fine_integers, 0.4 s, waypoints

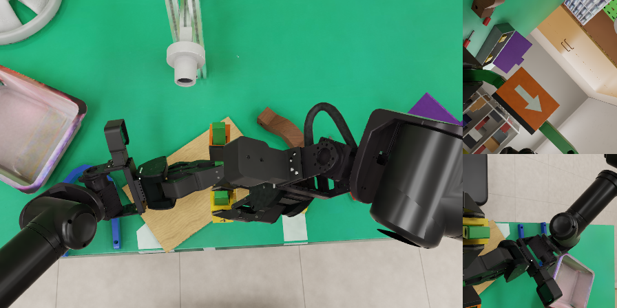R 374 8 282, 0 69 -73, 100 0 -1, 30. L 460 18 161, 15 -98 13, -69 -1 72, 12. Camera 207 4 978, 33 -1 -94, -4 -100 0
37418,831,28195,-17788,-17730,-7016,2978,46039,1783,16062,14123,-4422,7403,1211

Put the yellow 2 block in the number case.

37500,724,35790,-17759,-17741,-7019,1662,46019,1766,16106,14123,-4419,7413,0
